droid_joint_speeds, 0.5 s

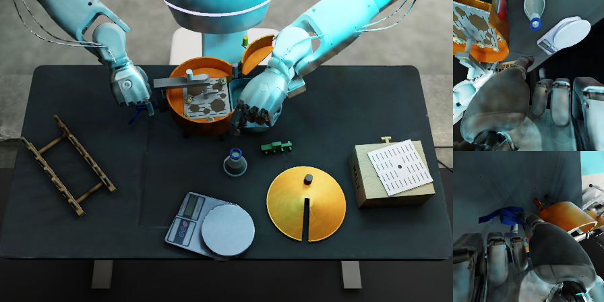R joints 76 -79 -17 127 -99 4 -30, 302 -194 75, -8 15 -99, -100 -3 7, 11, tips -42 -87 195, -41 -107 197, -24 -78 97, -3 -79 92, 16 -86 82. L joints 107 -51 -32 115 -99 -11 -24, 451 50 213, 29 -28 -92, 87 -33 37, 25, tips -44 81 194, -43 114 193, -24 80 99, -4 81 93, 15 86 83. Camera 988 7 1223, -43 1 -91, 2 100 0

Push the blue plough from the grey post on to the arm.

[-0.01, 0.03, 0.00, 0.02, 0.01, -0.02, -0.06, 1.00, 0.000, 0.000, 0.000, 0.000, 0.000, 0.000, 0.000, 0.000, 0.000, 0.000, 0.000, 0.000, 0.000, 0.000, 0.000, 0.00, 0.00, 0.00, 0.00, 0.00, 0.00, 0.00, 0.71, 0.000, 0.000, 0.000, -0.001, 0.002, 0.001, 0.000, 0.000, 0.000, 0.000, 0.000, 0.000, 0.000, 0.000, 0.000]
